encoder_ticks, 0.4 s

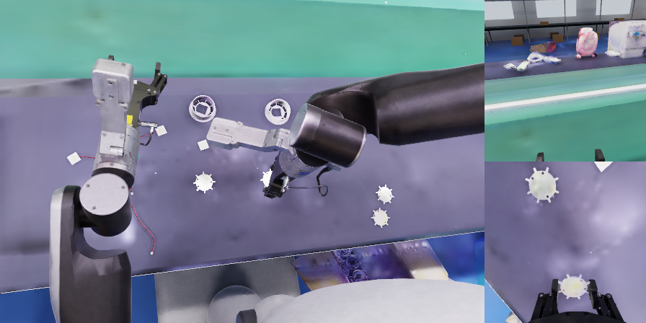R joints 98 17 -118 -107 135 54 -40, 276 -13 62, -1 -1 -100, 91 -41 -1, 40. L joints 18 13 -2 -120 -10 27 -6, 465 234 147, 95 -14 -27, -15 -99 -2, 69. Camera 158 191 707, 23 -22 -95, -10 -98 20
3159,2242,709,829,3583,2668,1592,40,2251,2193,2026,681,1929,2351,1981,69

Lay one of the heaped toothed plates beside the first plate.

3095,2137,696,946,3531,2652,1631,28,2251,2193,2026,681,1929,2351,1981,69
